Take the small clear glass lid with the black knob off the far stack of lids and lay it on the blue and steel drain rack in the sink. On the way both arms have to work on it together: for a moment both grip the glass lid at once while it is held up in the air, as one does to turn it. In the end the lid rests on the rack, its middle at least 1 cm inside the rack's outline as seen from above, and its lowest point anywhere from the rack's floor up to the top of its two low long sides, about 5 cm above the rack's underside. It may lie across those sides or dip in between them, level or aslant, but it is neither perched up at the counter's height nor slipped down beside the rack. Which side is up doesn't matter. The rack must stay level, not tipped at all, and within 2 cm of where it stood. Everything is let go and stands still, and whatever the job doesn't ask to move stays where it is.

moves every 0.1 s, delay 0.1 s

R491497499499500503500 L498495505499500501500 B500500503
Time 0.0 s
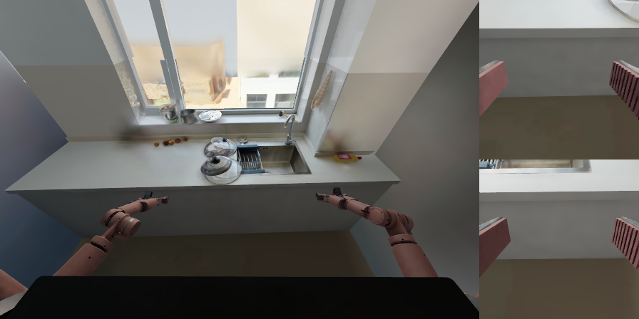C541 R610680380500565576600500501082e615628251 L393685379501569572600498500082e384627254 E500541

R476490500499500506500 L497489511497500502500
R464485500499500509500 L494481520496500503500
R454482499498500512500 L493475525495500504500
R448479499498501514500 L491469530494500506500
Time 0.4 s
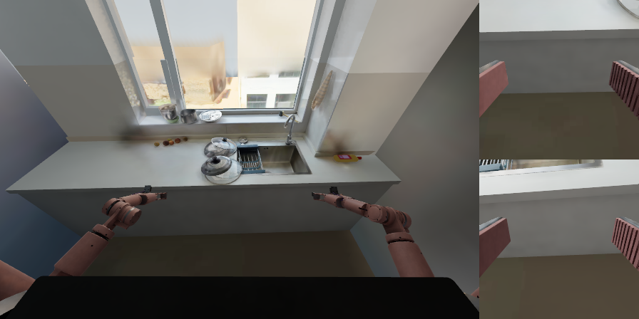C541 R601677378494567574600509499082e611628253 L390681384497573568600502502082e383626263 E500541

R444477499498501515500 L490466534493499506500
R443477498497500515500 L490464536493499506500
R443476498497500515500 L489464536494500506500
R447477498498501514500 L491468532494500505500
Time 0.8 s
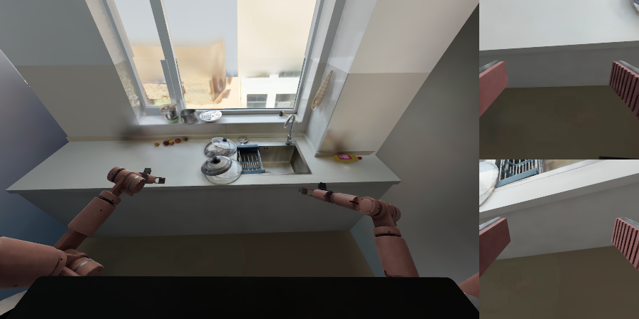C541 R580669377481569570595530496082e600628256 L385668397489580559599512502082e382618285 E500541

R452479498499501513500 L492472527495500505500
R463483499499500510500 L495478521496500504500
R472487500499499507500 L496484515497500502500
R484491501500499504500 L499491508
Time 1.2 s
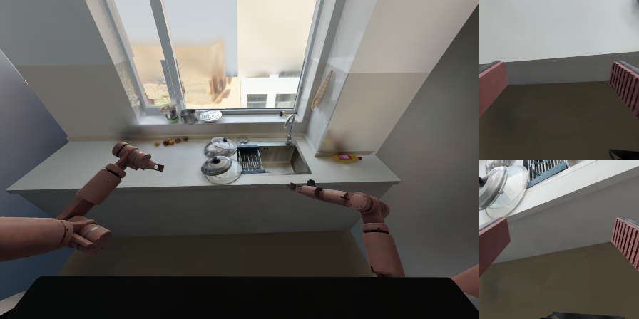C541 R563663376472567568589545493082e591627257 L381658407483583553598519501082e382608300 E500541

R493494501 L500497502
R495496501
R495496501
R496496501
R496496501
R497497500
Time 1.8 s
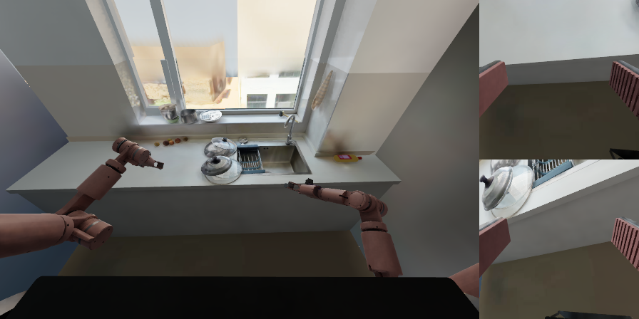C541 R561662376470567568588546494082e590626258 L381657408483583552598520501082e382605303 E500541

R498499500
hold
hold
B505500497
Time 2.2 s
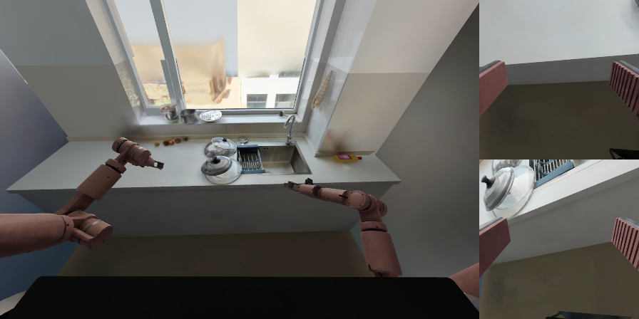C541 R561662376470566568588547494082e590626258 L381657408483584552598519500082e382605303 E500541

B510500495
B515500493
B518500494
B519500492
B519500492
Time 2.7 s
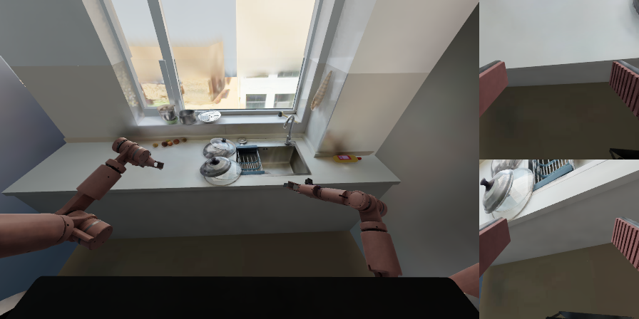C541 R561662376470566568588547494082e590626258 L381657408483584552598519500082e382605303 E500541

B519500492
B519500492
B519499492
B519499492
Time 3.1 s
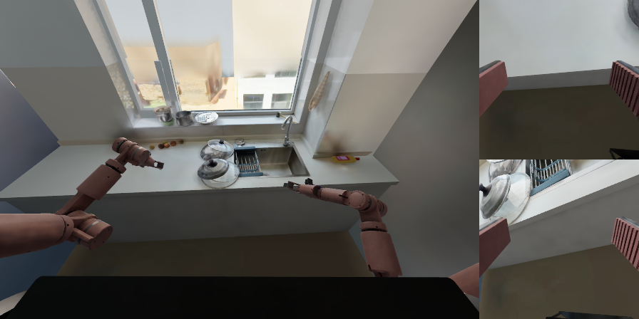C541 R561662376470566568588547494082e590626258 L381657408483584552598519500082e382605303 E500541

B519499492
B520499492
B520499492
B520499492
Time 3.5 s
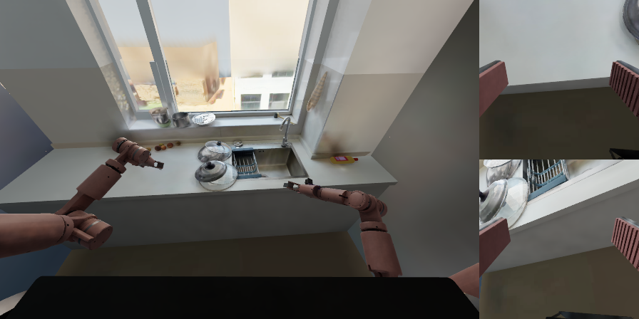C541 R561662376470566568588547494082e590626258 L381657408483584552598519500082e382605303 E500541

B519498492
B519498492
B519498492
B519499491
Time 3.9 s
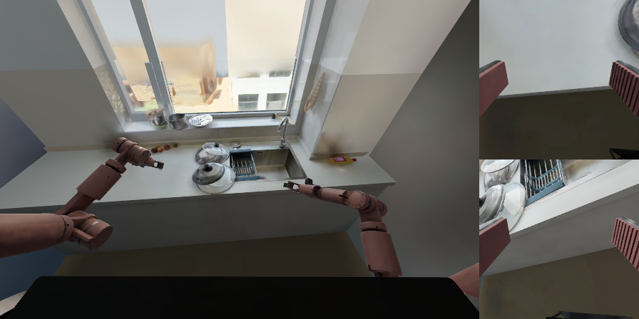C541 R561662376470566568588547494082e589626258 L381657408483584552598519500082e382605303 E500541

B519499491
B519499492
B520498492
B520498492
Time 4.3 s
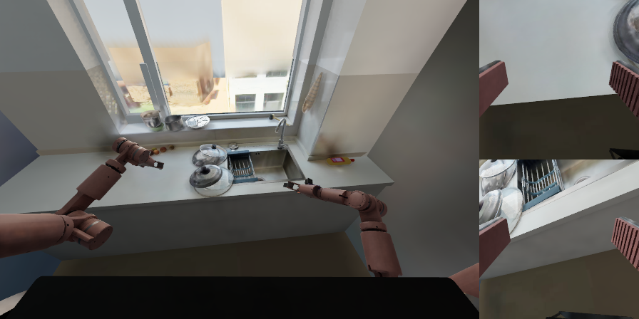C541 R561662376470566568588547494082e590626258 L381657408483584552598519500082e382605303 E500541

B520498492
B520499492
B519499492
B519499492
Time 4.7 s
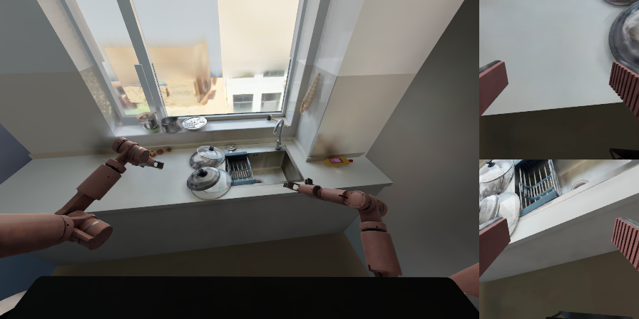C541 R561662376470566568588547494082e590626258 L381657408483584552598519500082e382605303 E500541

B519498492
B519498492
B519498492
B520499492
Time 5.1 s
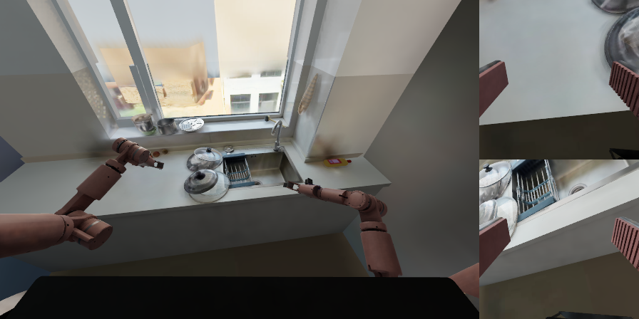C541 R561662376470566568588547494082e589626258 L381657408483584552598519500082e382605303 E500541

B520499492
B520499491
B520499491
B519498491
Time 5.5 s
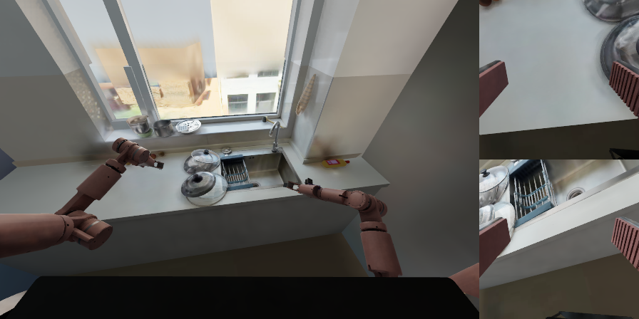C541 R561662376470566568588547494082e590626258 L381657408483584552598519500082e382605303 E500541

B519498492
B519498492
B519499492
B519499492
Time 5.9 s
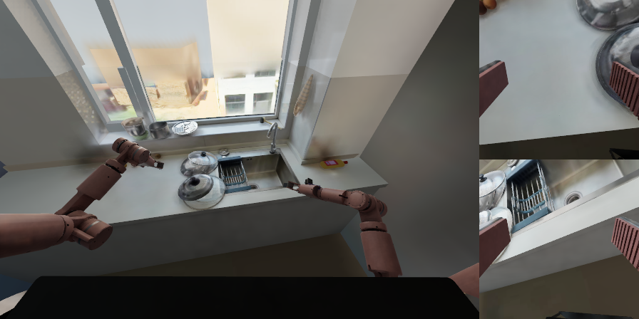C541 R561662376470566568588547494082e590626258 L381657408483584552598519500082e382605303 E500541

B519499492
B520499492
B520498492
B520498492
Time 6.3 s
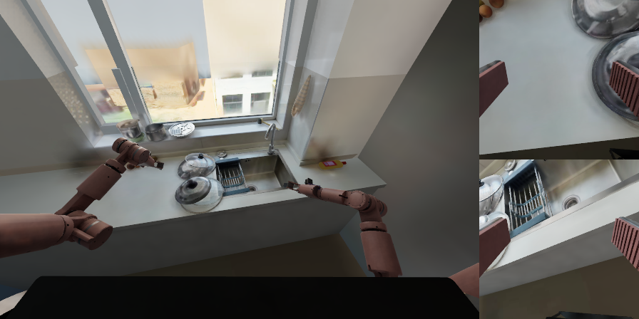C541 R561662376470566568588547494082e590626258 L381657408483584552598519500082e382605303 E500541

B520498492
B519499492
B519499492
B519499492
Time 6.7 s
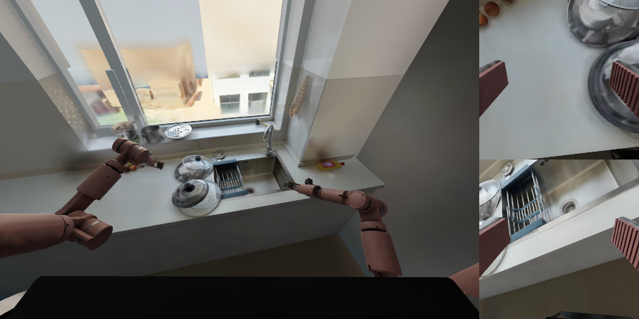C541 R561662376470566568588547494082e590626258 L381657408483584552598519500082e382605303 E500541

B519499492
B520498492
B520498492
B520498492
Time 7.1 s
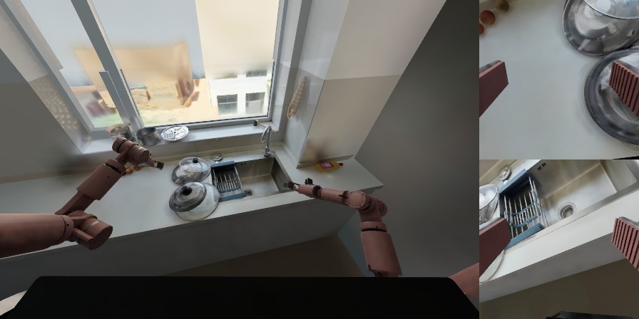C541 R561662376470566568588547494082e590626258 L381657408483584552598519500082e382605303 E500541

B520499492
B519499492
B519499492
B519499492
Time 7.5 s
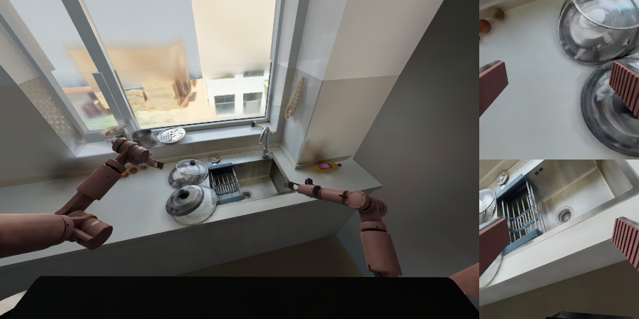C541 R561662376470566568588547494082e590626258 L381657408483584552598519500082e382605303 E500541

B519499491
B520498491
B520498492
B520498492
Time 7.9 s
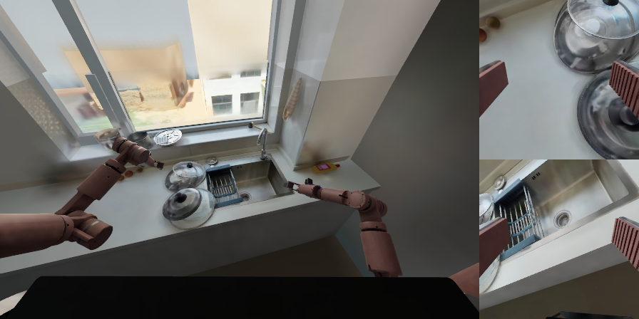C541 R561662376470566568588547494082e589626258 L381657408483584552598519500082e382605303 E500541

B520499492
B519499492
B519499492
B519499492
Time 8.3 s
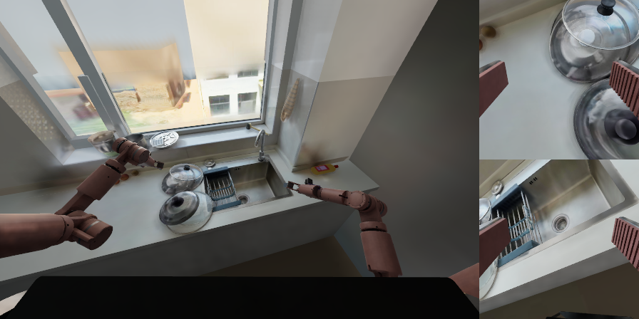C541 R561662376470566568588547494082e590626258 L381657408483584552598519500082e382605303 E500541

B520499492
B520499492
B520498492
B520498492
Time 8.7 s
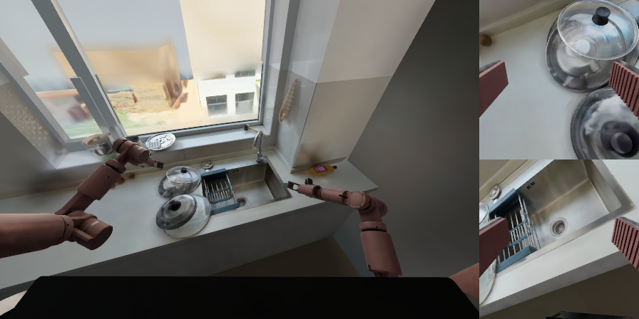C541 R561662376470566568588547494082e590626258 L381657408483584552598519500082e382605303 E500541

B519498492
B519499492
B519499491
B520499491
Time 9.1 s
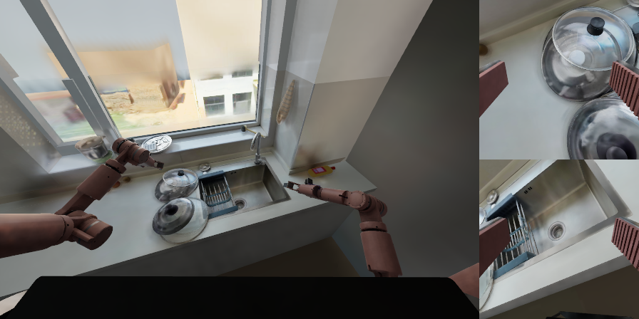C541 R561662376470566568588547494082e590626258 L381657408483584552598519500082e382605303 E500541

B520499492
B520499492
B520499492
B520499492
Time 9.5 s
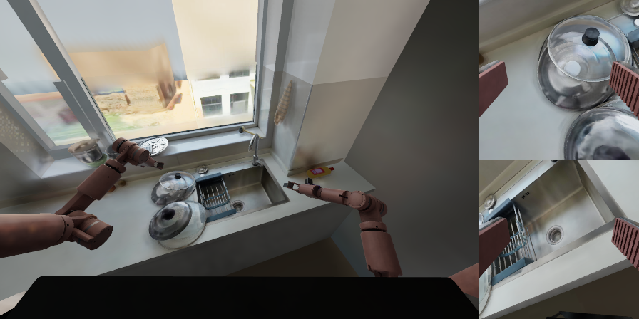C541 R561662376470566568588547494082e590626258 L381657408483584552598519500082e382605303 E500541

B519498492
B519498492
B519498492
B520499492
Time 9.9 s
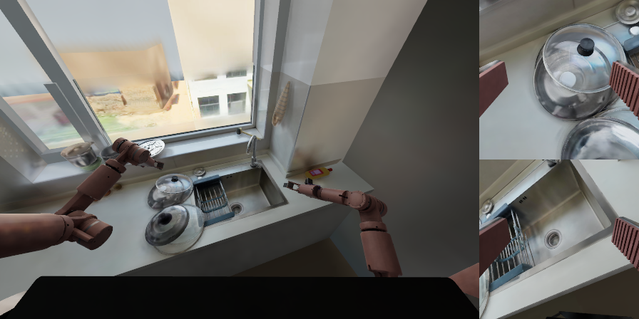C541 R561662376470566568588547494082e589626258 L381657408483584552598519500082e382605303 E500541

B520499492
B520499492
B520499492
B519499492
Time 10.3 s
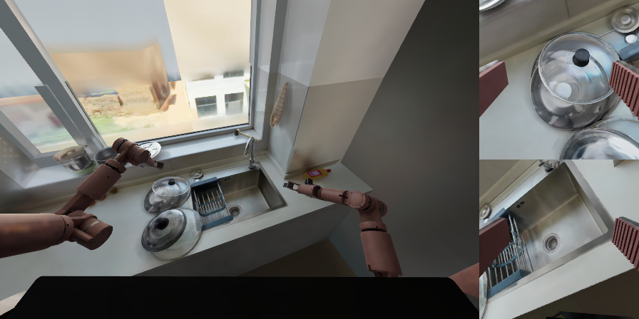C541 R561662376470566568588547494082e590626258 L381657408483584552598519500082e382605303 E500541

B519499491
B519499491
B520499492
B520499492
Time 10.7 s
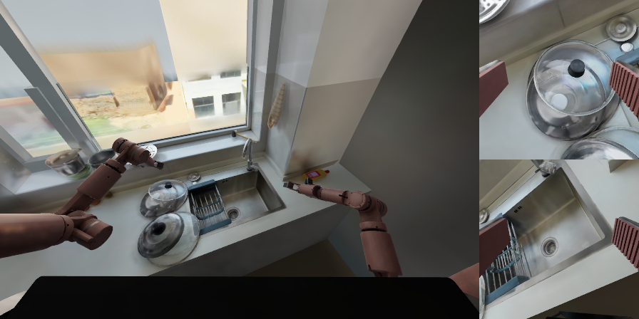C541 R561662376470566568588547494082e590626258 L381657408483584552598519500082e382605303 E500541

B520499492
B520498492
B515499494
B510499496
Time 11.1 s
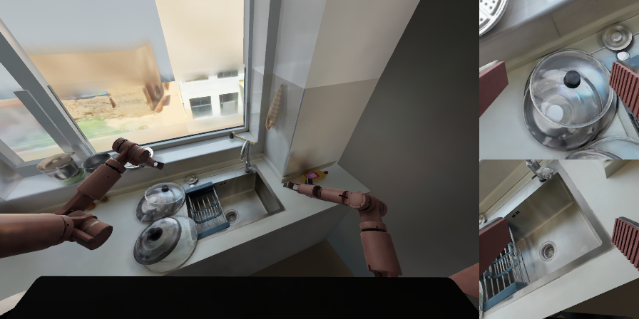C541 R561662376470566568588547494082e589626258 L381657408483584552598519500082e382605302 E500541

B505499498
hold
hold
hold
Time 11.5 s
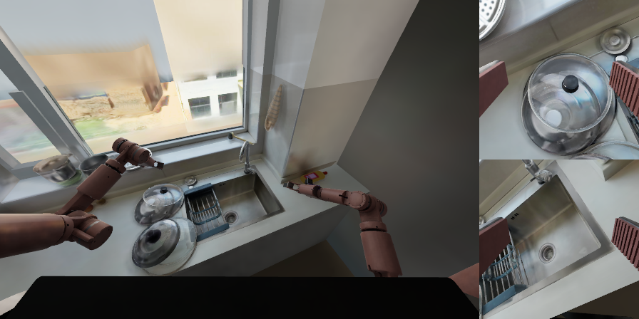C541 R561662376470566568588547494082e589627258 L381657408483584552598519500082e382606303 E500541

R500507500e499507500 L500507500e501507500
R500514500e499514500 L500514500e501514500
R500518500e500518500 L500518500e500518500
R500518500e500518500 L500518500e500518500
R500518500e500518500 L500518500e500518500
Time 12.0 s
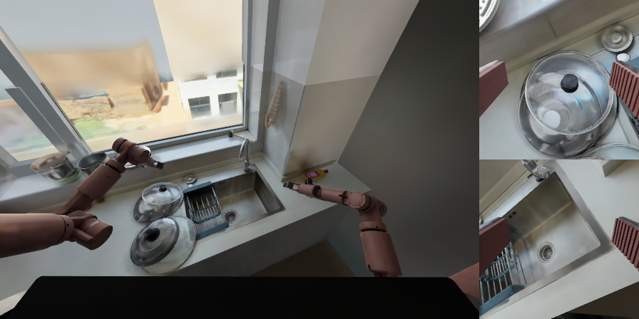C541 R561661376470566568588547494082e589626258 L381657408483584552598520500082e382605303 E500541

R500518500e500518500 L500518500e500518500
R500518500e500518500 L500518501e500518500
R500518500e500518500 L500518501e500518500
R500517500e500518500 L500517500e500518500
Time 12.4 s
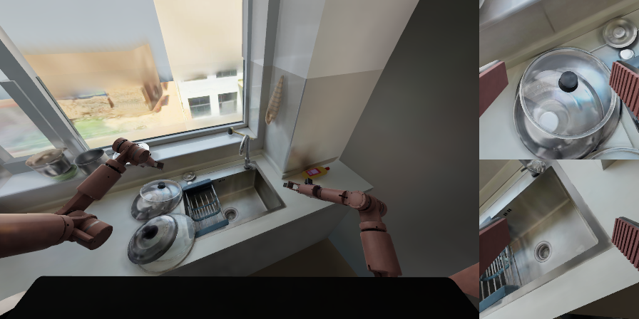C541 R560661376469566568588547494082e589626258 L381657408483584552598520500082e382605303 E500541

R500518500e500518500 L500518500e500518500
R500518500e500518499 L500518500e500518500
R500518500e500518499 L500518500e500518500
R500518500e500518499 L500518500e500518500
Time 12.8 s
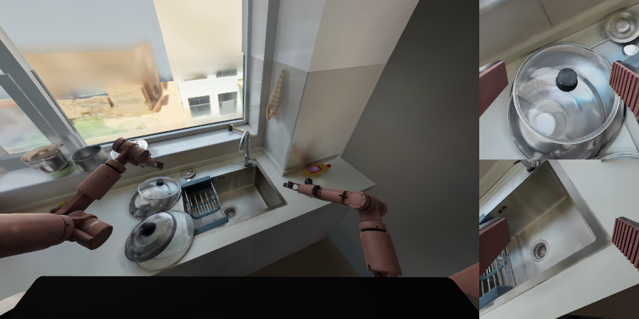C541 R560661376469566568588547494082e589626258 L381657408483584552598520500082e382605303 E500541

R500518500e500518499 L500518500e500518500
R500518500e500518499 L500517500e500518500
R500518500e500518499 L500518500e500518500
R500518500e500518499 L500518500e500518500
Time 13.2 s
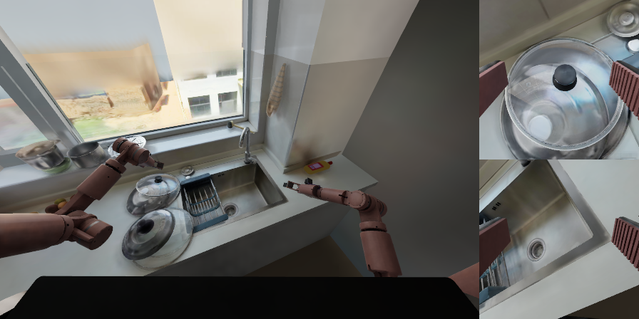C541 R560661376469566568588547494082e589626258 L381657408483584552598520500082e382605303 E500541

R500518500e500518499 L500518500e500518500
R500518500e500518499 L500518500e500518500
R500512500e500512499 L500512500e500512500
R500506500e500506499 L500506500e500506500
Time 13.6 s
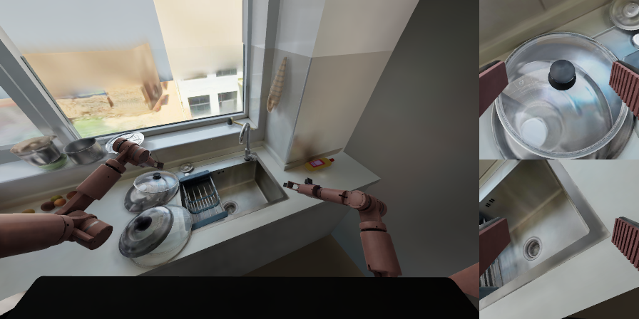C541 R560661376469566568588547494082e589626258 L381657408483584552598520500082e382605303 E500541

R500503500e500504500 L500503500e500504500
R500503500e500505500 L500503500e500504500
R500503500e500506500 L500503500e499505501
R500503500e500505499 L500503500e499504500
